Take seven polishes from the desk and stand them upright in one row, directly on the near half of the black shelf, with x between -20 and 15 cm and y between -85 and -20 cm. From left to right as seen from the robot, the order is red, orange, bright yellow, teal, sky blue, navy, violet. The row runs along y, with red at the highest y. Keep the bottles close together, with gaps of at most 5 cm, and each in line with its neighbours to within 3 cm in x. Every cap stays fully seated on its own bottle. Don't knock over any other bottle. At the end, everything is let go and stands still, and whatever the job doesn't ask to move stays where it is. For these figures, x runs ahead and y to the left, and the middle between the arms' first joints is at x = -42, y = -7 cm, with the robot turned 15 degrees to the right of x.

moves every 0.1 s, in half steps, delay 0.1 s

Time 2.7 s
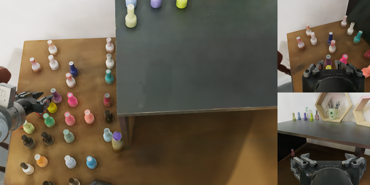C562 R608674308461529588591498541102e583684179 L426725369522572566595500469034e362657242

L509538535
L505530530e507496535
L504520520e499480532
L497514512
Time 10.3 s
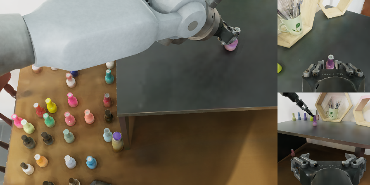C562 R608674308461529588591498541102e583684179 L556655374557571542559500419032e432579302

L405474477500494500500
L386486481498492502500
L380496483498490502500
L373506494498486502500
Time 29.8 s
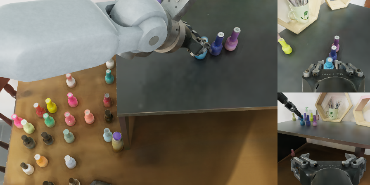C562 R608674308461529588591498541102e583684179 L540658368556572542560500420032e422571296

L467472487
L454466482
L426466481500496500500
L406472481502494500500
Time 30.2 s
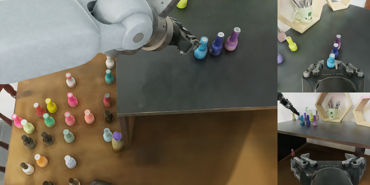C562 R608674308461529588591498541102e583684179 L532653366555572542561500421032e414569291

L386484488502492500500
L379496493500490500500
L377508497500488498500
L378514501500488498500
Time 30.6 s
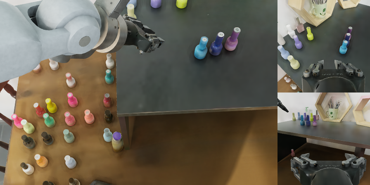C562 R608674308461529588591498541102e583684179 L508650366552571547566501425032e397568281

L380528505500486498500
L385536511502484498500
L395558514502484498500
L403570517500484498500
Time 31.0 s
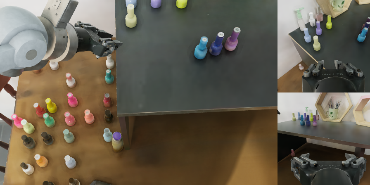C562 R608674308461529588591498541102e583684179 L483656369548569554574501433032e381575273

L421594519500484498500
L436606522502482498500
L459622518500484498500
L476624518500486498500
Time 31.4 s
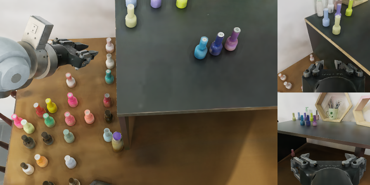C562 R608674308461529588591498541102e583684179 L468675374542568561582501443032e375584273

L488628519498488498500e505574552
L492626521500488500500e507586554
L500620522500488498500
L508614519500492498500
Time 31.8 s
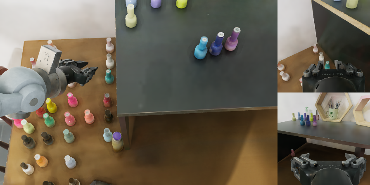C562 R608674308461529588591498541102e583684179 L465701378537567564587500450032e377598282

L506594520
L503580516e515562529
L501554514e507550515
L503538510
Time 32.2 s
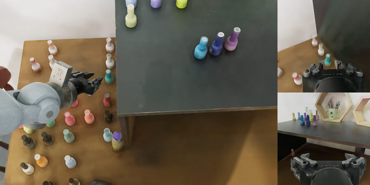C562 R608674308461529588591498541102e583684179 L466719381535567565588500452032e382609290

L503512510
L505500506
L502496504
L502496502
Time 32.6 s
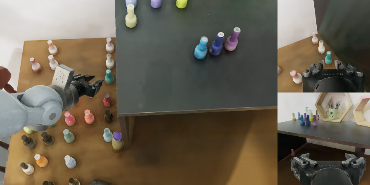C562 R608674308461529588591498541102e583684179 L466723382535567565588500453032e383612292

L502496502
L502496502
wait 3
L507508509
L512516519
L517528529
L517536537
L518538541
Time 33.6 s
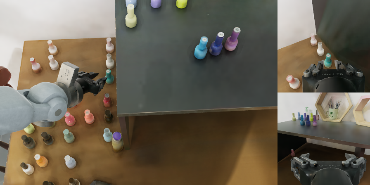C562 R608674308461529588591498541102e583684179 L470726386536567565588500452032e387615295

L516538541
L511532533
L509528527e519532512
L506518520e511526505
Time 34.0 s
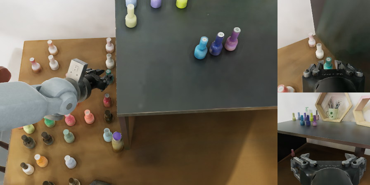C562 R608674308461529588591498541102e583684179 L473732393536567565588500452032e393620300

L503514512
L503508506500498500468
L500506500500500500468
L500502498500500500478
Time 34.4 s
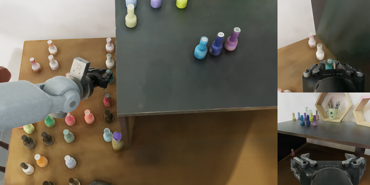C562 R608674308461529588591498541102e583684179 L474734395535567566588500453019e394623301

L500502498500500500485
L498502498500500500485
L498502500500500500485
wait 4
L498488498
L498474498
L498448498
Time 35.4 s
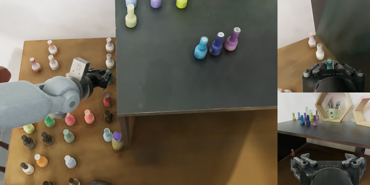C562 R608674308461529588591498541102e583684179 L474734395535567565588500453016e393622300

L498428496
L491400491
L489384485500502500490e444458455
L486370479500506500490e434462442
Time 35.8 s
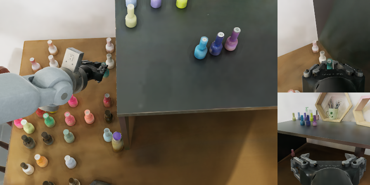C562 R608674308461529588591498541102e583684179 L471719394535567565588501453016e388614296

L485366473502508498490
L487362471502510498490
L493364467500512498490
L503362466502512498490e458470442
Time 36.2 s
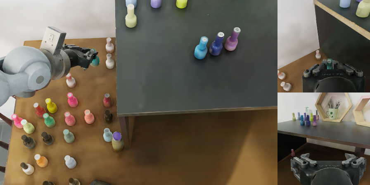C562 R608674308461529588591498541102e583684179 L466693389538568563585501448016e376605284

L509362465502512498490e465476447
L531368461502514498490
L545368464502514498490
L569382461502514500490
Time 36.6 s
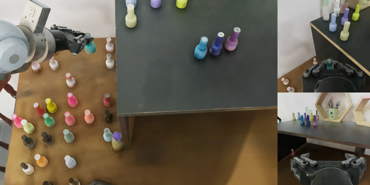C562 R608674308461529588591498541102e583684179 L468667382543567560581500441016e371598275

L583390464502512500490
L605410464502514500490e546432522
L611424468502512500490e559428527
L620452471500510502490
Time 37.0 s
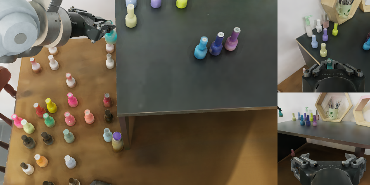C562 R608674308461529588591498541102e583684179 L486647374549567556575499434016e377588277

L624466474502510500490
L630494476502510500490
L629516478500508500490e589468550
L609542480498506500490e585478546
